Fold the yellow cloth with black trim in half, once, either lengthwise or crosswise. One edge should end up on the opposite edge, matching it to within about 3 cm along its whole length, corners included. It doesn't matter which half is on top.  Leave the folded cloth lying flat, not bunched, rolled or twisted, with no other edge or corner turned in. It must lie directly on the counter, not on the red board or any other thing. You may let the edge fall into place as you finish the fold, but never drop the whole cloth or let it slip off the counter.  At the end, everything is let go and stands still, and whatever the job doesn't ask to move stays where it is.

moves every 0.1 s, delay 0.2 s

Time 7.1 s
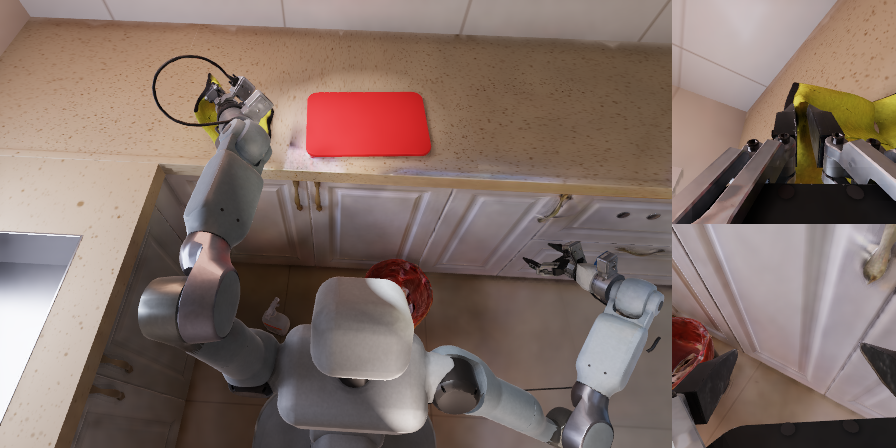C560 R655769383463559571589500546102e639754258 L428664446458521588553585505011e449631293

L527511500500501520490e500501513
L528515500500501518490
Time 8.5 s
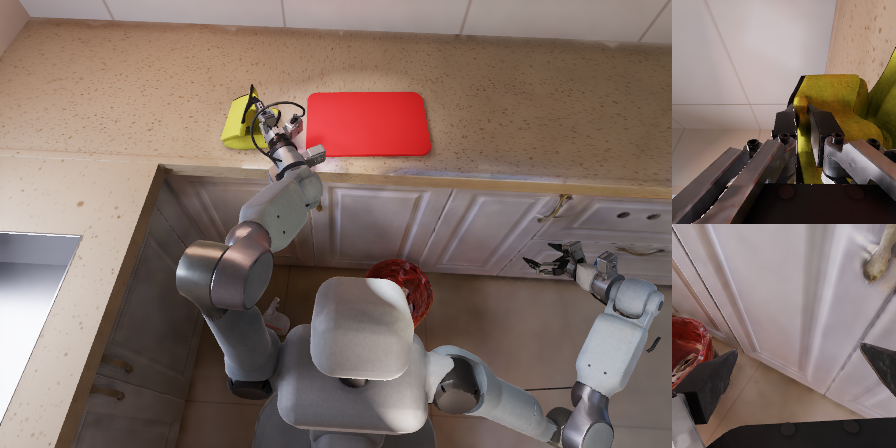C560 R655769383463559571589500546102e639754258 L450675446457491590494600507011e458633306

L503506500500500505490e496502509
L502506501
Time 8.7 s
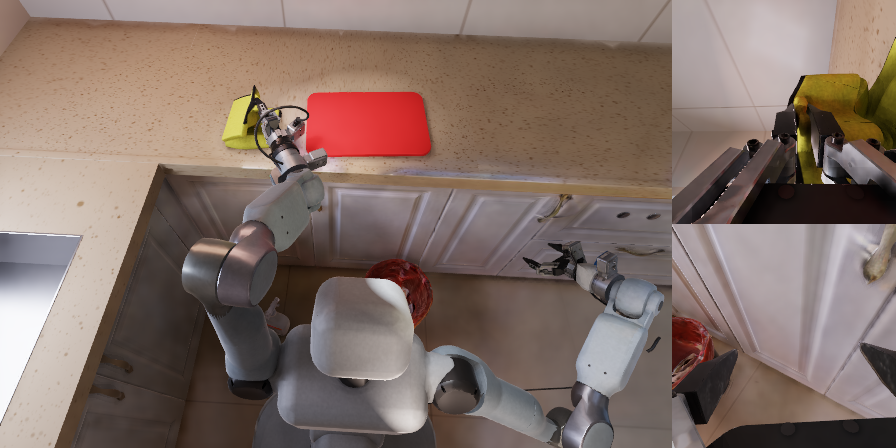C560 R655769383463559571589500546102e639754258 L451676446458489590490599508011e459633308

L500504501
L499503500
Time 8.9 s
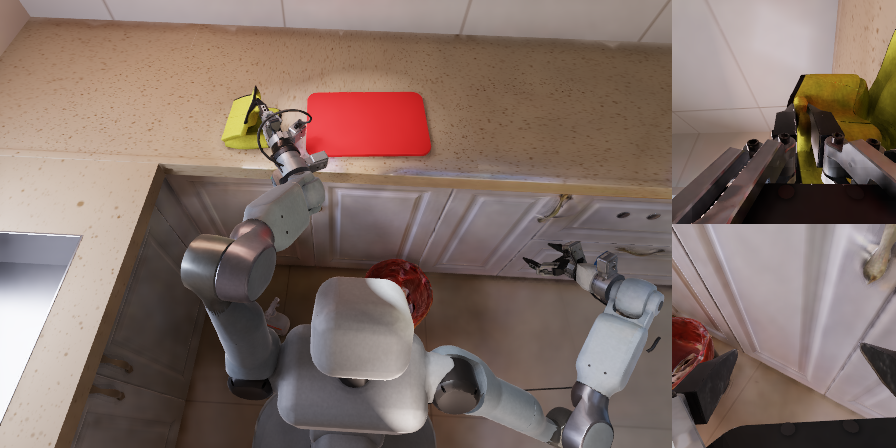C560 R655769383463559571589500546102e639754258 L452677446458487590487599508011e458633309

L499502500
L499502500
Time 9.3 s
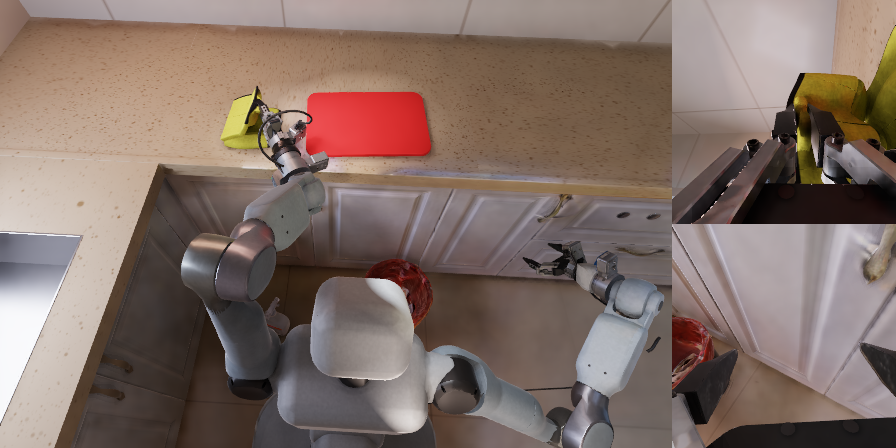C560 R655769383463559571589500546102e639754258 L452677446458487590487599508011e458633310

L500501500499500499514
L500501500499500499510
L500499500500500500508
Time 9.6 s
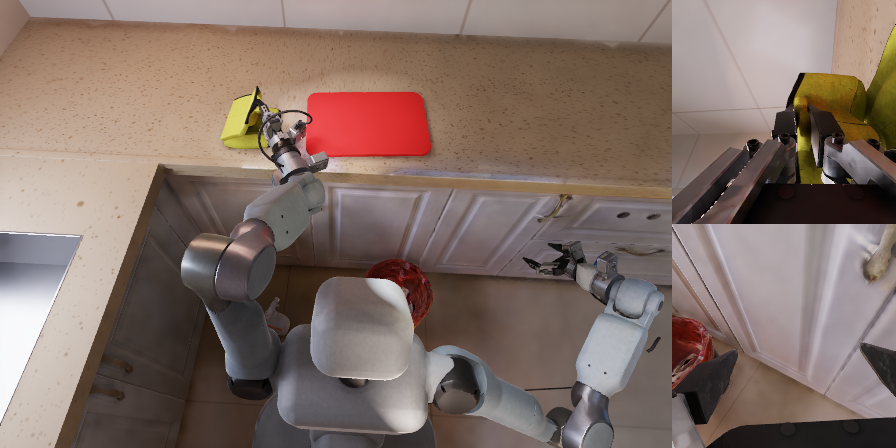C560 R655769383463559571589500546102e639754258 L452678446458488590487599507012e458633310

L501498500
hold
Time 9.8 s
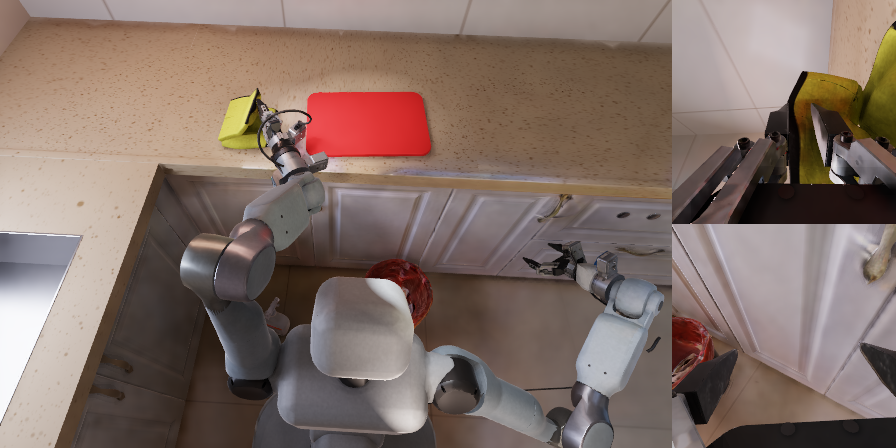C560 R655769383463559571589500546102e639754258 L451678446458489590487599507020e458633310

hold
hold
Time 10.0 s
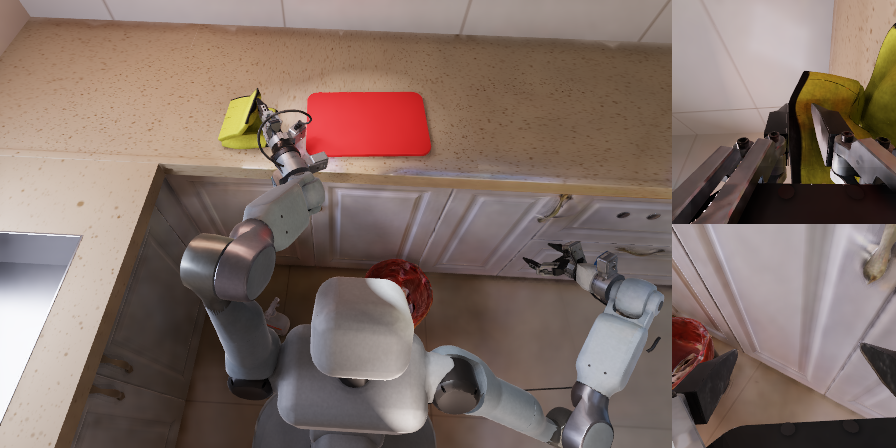C560 R655769383463559571589500546102e639754258 L451678446458488590487599507020e458633310

L507502496500500492509
L514505491499500484509
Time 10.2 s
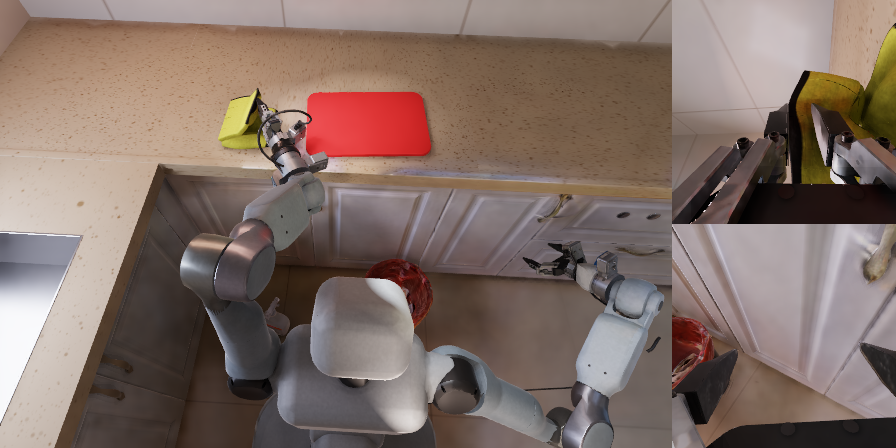C560 R655769383463559571589500546102e639754258 L451678446458488590487599507020e458633309

L520504490500501481515
L521503490500501481510
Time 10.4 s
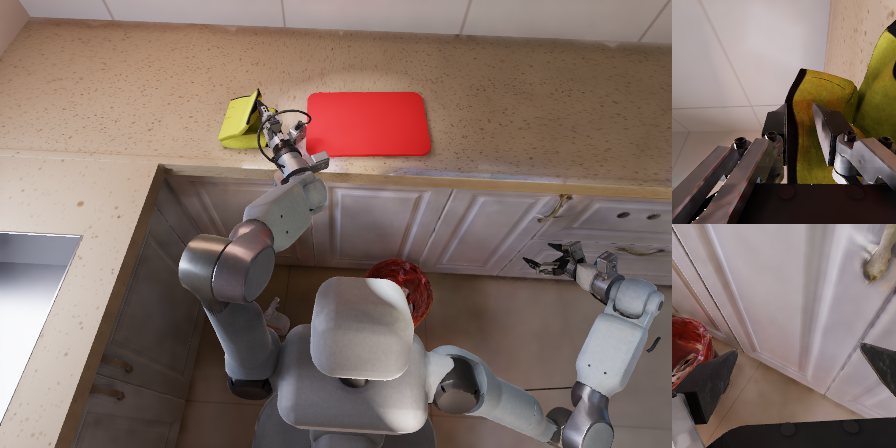C560 R655769383463559571589500546102e639754258 L453679444456493590495600506024e457633309

L519502490500501482515
L519500489500501481511
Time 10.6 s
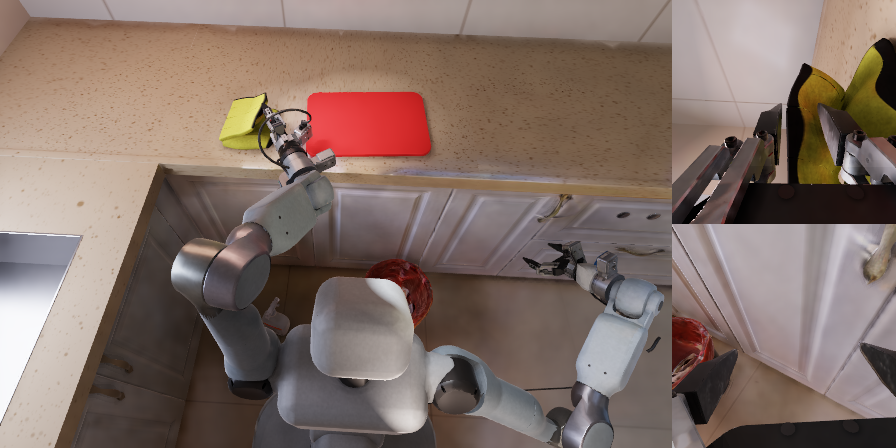C560 R655769383463559571589500546102e639754258 L456681442456499590508600505033e455633306

L519496483499503481510
L520490477499506482505
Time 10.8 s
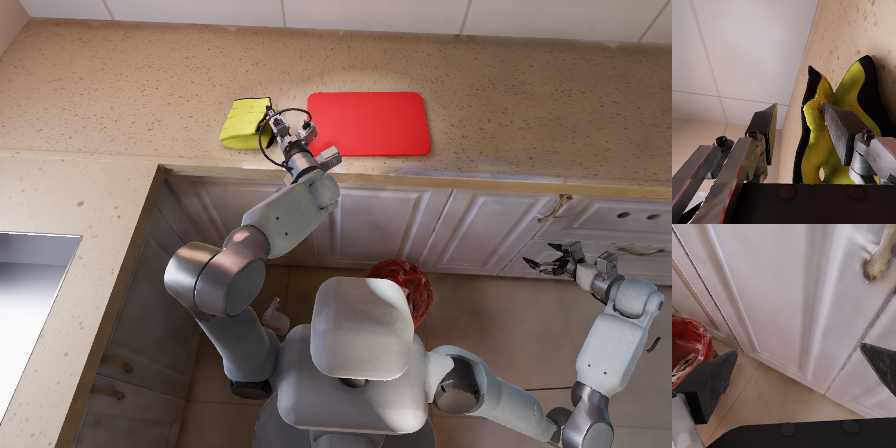C560 R655769383463559571589500546102e639754258 L461682439457508590525597504044e452632303

L513480475499507483500
L507475475498507482500
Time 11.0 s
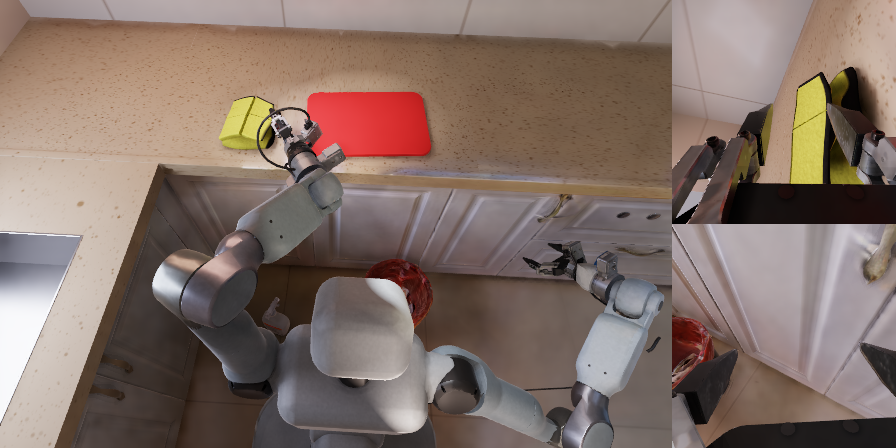C560 R655769383463559571589500546102e639754258 L464680436460513591535594502047e449632300

L499467478498506482500
L495464480498506482500e478507455
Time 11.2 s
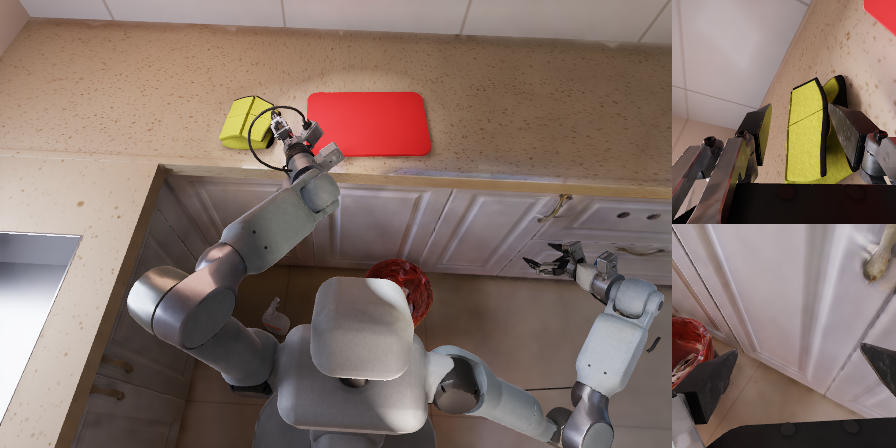C560 R655769383463559571589500546102e639754258 L466677431467519592546589498048e441633293

L495474489500504489500e496503468
L493485496502500497500
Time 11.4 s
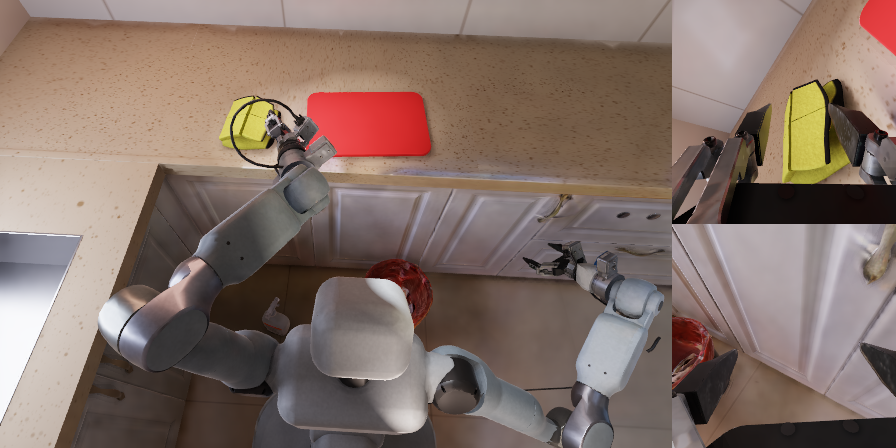C560 R655769383463559571589500546102e639754258 L466672426474526593557582493048e434634286

L497501500
hold
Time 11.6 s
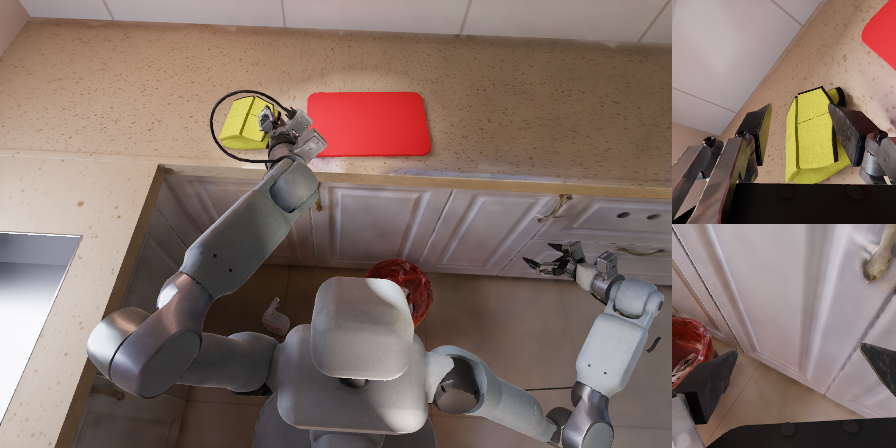C560 R655769383463559571589500546102e639754258 L465666424478527594562578492048e433635280

hold
hold
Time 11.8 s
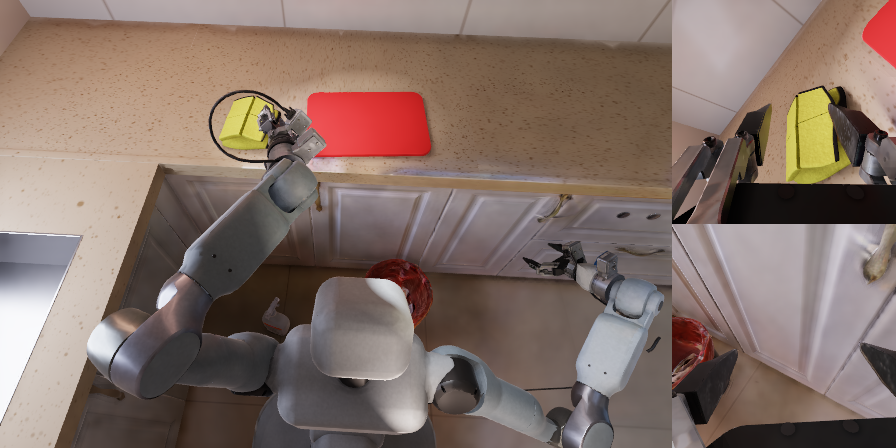C560 R655769383463559571589500546102e639754258 L465666424478527594562578492048e433635279

hold
hold
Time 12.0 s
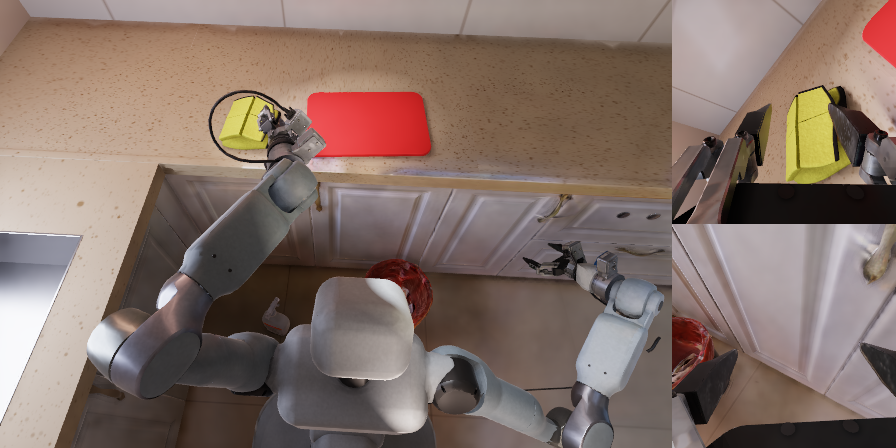C560 R655769383463559571589500546102e639754258 L465666424478527594562578492048e433635279

hold
hold
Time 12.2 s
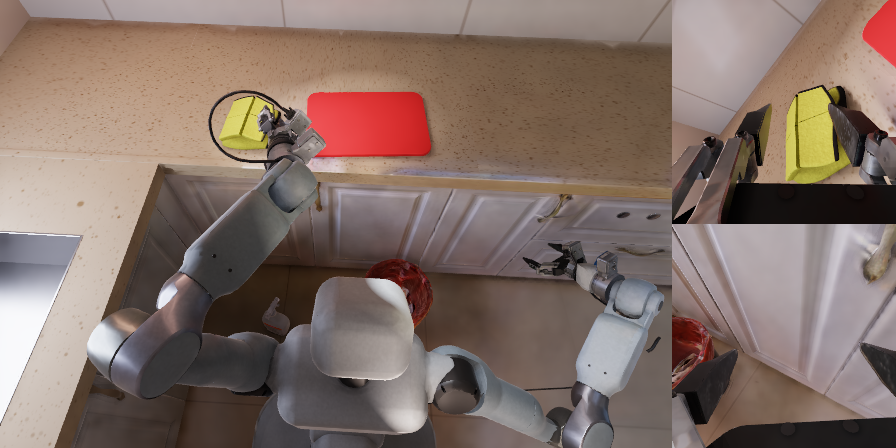C560 R655769383463559571589500546102e639754258 L464666424477527594562578492048e433635279

hold
hold
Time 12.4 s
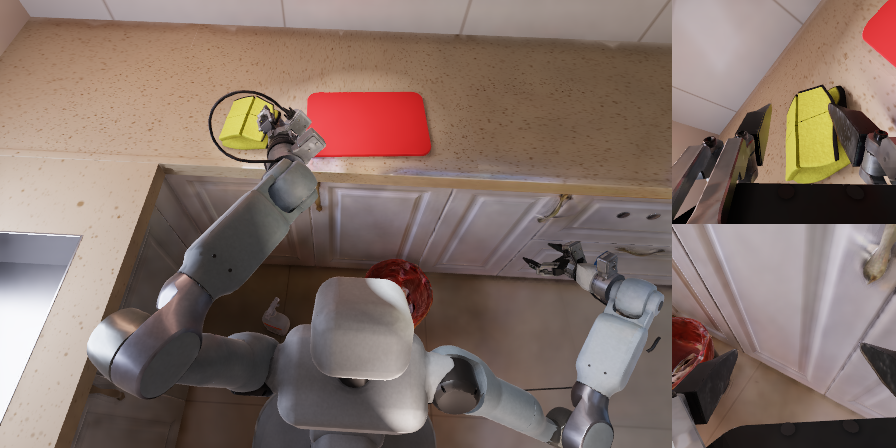C560 R655769383463559571589500546102e639754258 L464666424477527594562578492048e433635279

hold
hold
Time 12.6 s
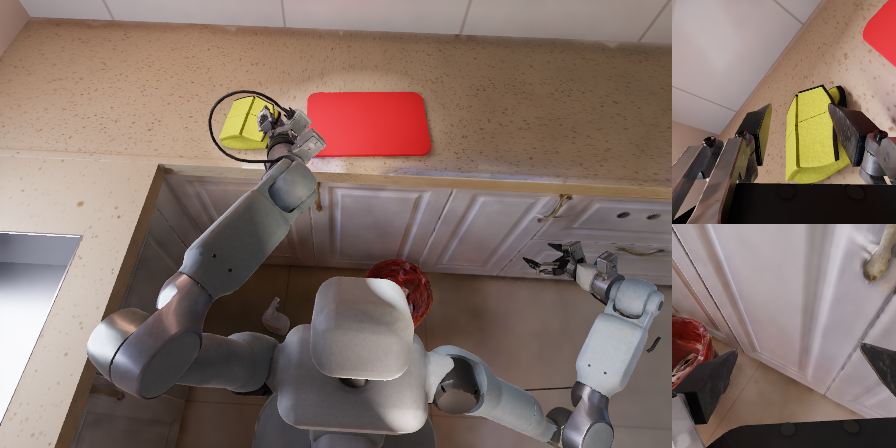C560 R655769383463559571589500546102e639754258 L464666424477527594562578492048e433635279

hold
hold
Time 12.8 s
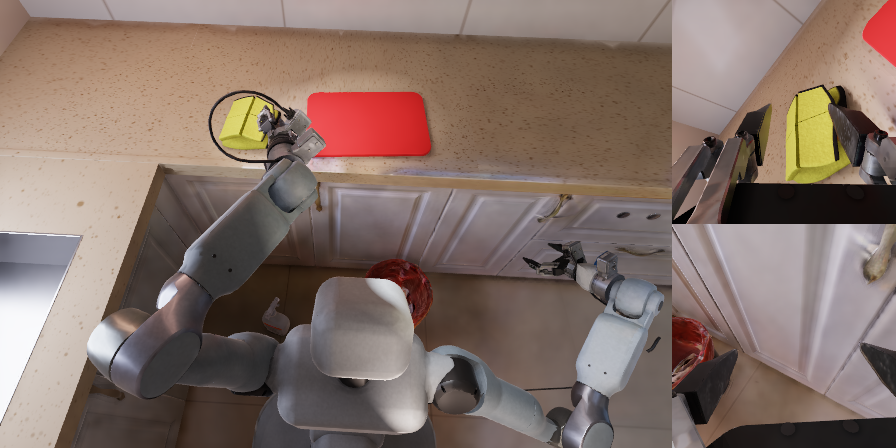C560 R655769383463559571589500546102e639754258 L464666424477527594562578492048e433635279

done
